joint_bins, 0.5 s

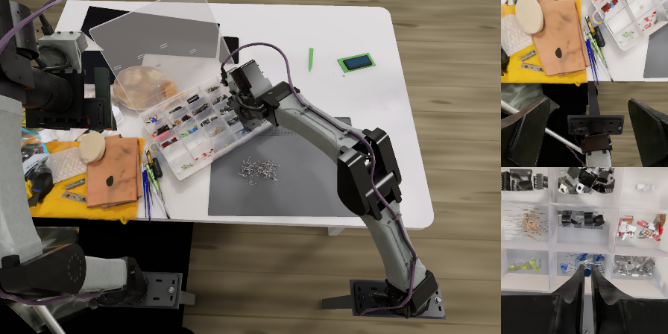R joints 40 140 121 -36 0 1, 448 66 57, 45 36 -82, 63 -77 0, 7. L joints 11 85 109 -87 6 9, 271 349 314, 46 -1 -89, 1 -100 1, 87. Camera -38 33 814, 42 2 -91, 4 -100 0

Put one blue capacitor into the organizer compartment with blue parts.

128 133 129 128 129 128 12 128 128 128 128 128 128 255
